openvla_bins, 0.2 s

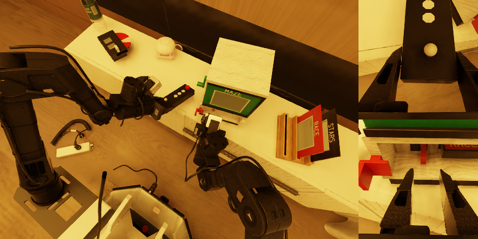R 128 -3 639, 30 -71 64, 95 29 -12, 27. L -51 -59 631, 66 -17 73, 67 57 -48, 56. Camera 919, 0 -38 -92

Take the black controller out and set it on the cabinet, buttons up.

128 128 128 128 128 128 64 133 113 146 146 122 129 37
